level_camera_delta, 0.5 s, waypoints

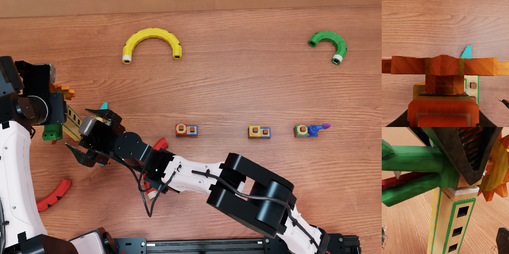R -274 725 258, -89 8 46, 45 -13 88, 92. L -324 684 301, -2 88 48, 100 -1 5, 31. Camera 908, -1 94 34, 100 1 0

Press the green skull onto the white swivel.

R500500500500500500501 L501501498500500500531
